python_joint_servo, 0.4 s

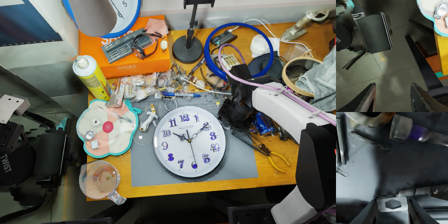R joints 9 113 67 -50 -6 45, 302 -217 13, -13 9 -99, -59 -81 0, 30. L joints 18 93 85 -82 0 39, 269 376 188, -1 0 -100, -34 -94 0, 35. Camera 146 -1 760, 27 -2 -96, -8 -100 0
right.servo_j([0.163, 1.966, 1.163, -0.878, -0.110, 0.789])
right.gripper.move(0.030)
left.servo_j([0.322, 1.626, 1.477, -1.429, -0.005, 0.673])
left.gripper.move(0.035)

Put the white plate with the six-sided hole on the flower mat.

right.servo_j([0.159, 1.969, 1.171, -0.887, -0.101, 0.787])
right.gripper.move(0.025)
